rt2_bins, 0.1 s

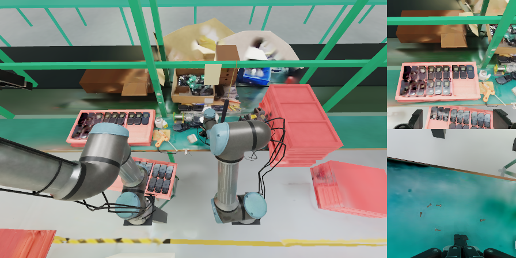R 517 -117 18, -1 0 -100, -16 99 0, 2. L 270 525 785, 49 0 -87, -1 -100 -1, 88. Camera -101 -16 1126, 53 0 -85, -1 -100 -1

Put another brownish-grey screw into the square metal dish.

0 129 129 129 128 128 128 255 128 128 128 128 128 128 0
